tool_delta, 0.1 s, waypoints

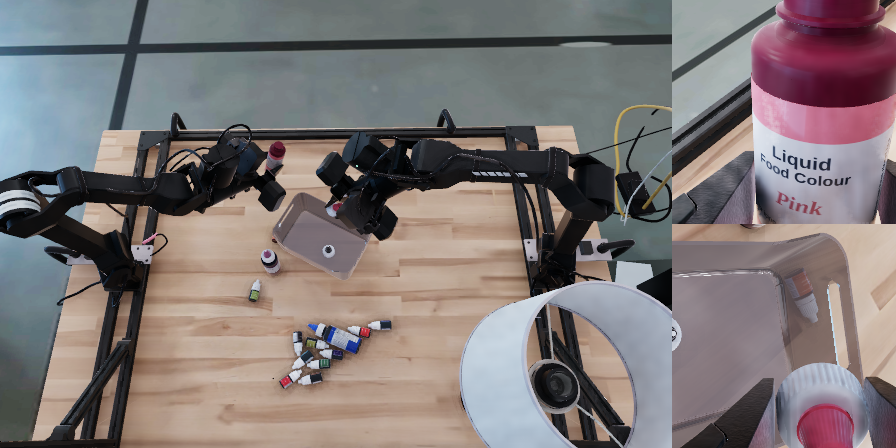R -22 845 406, -65 76 0, -66 -56 50, 27. L -160 893 545, 60 47 65, 68 12 -72, 35. Camera 1027, -2 91 40, 100 2 0

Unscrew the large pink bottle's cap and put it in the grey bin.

R499500500500501500473 L483462523521511487465
